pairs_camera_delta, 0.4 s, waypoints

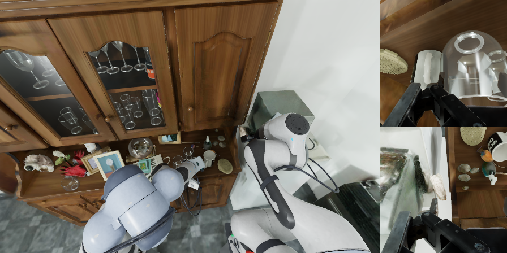R 310 67 817, 0 22 98, -100 8 -2, 88. L 34 241 1082, 22 7 97, -94 -25 23, 73. Camera 1069, -3 -66 -75

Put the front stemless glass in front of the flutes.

L: position x=-18 y=-52 z=-96 rotation rx=+1.3 ry=-4.4 rz=-7.2 grip=-41
